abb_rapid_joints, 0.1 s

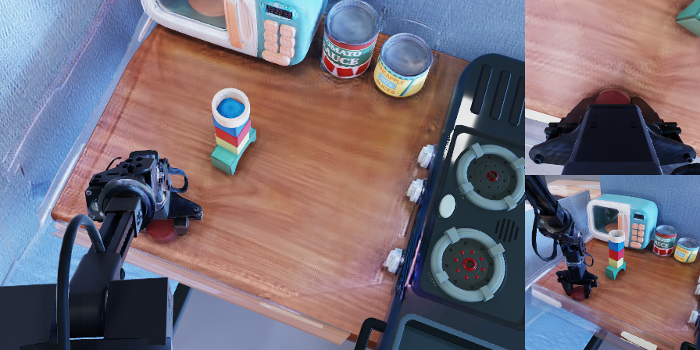R joints 26 15 34 -2 38 7, 253 122 16, 1 0 -100, 34 -94 0, 41. Camera 87 -78 781, 33 13 -94, 38 -92 0
MoveAbsJ [25.5,15.4,34.4,-1.6,38.2,6.6], vmax, fine, tool0;
g_MoveTo 40.6;

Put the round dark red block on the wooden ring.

MoveAbsJ [25.5,13.9,34.1,-1.5,39.8,6.0], vmax, fine, tool0;
g_MoveTo 0.0;
